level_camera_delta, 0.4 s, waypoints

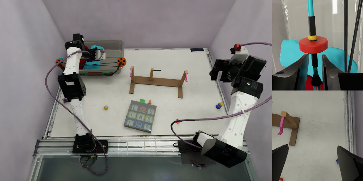R 405 621 464, -1 51 86, 100 1 1, 82. L -275 796 730, 57 72 39, -6 51 -86, 22. Camera 944, -2 86 51, 100 2 0

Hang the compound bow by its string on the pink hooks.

R500500500500500500500 L514485486500500500501
